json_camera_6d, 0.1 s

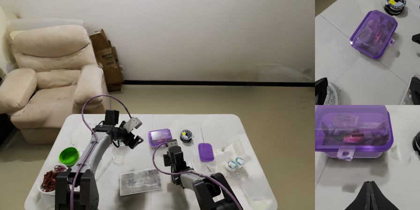R 69 262 904, -16 -18 97, 98 -14 14, 0. L -112 156 841, 55 20 81, 64 53 -56, 90. Camera 911, 0 -68 -73
{"right": {"position": [0.069, 0.262, 0.904], "rotation": [-0.113, -0.974, -0.195, 0.980, -0.142, 0.140], "gripper": 0.000}, "left": {"position": [-0.112, 0.156, 0.841], "rotation": [0.538, -0.827, -0.164, 0.639, 0.527, -0.560], "gripper": 0.090}}

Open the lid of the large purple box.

{"right": {"position": [0.065, 0.253, 0.901], "rotation": [-0.116, -0.965, -0.236, 0.978, -0.152, 0.142], "gripper": 0.000}, "left": {"position": [-0.087, 0.145, 0.863], "rotation": [0.576, -0.749, -0.328, 0.489, 0.637, -0.596], "gripper": 0.090}}
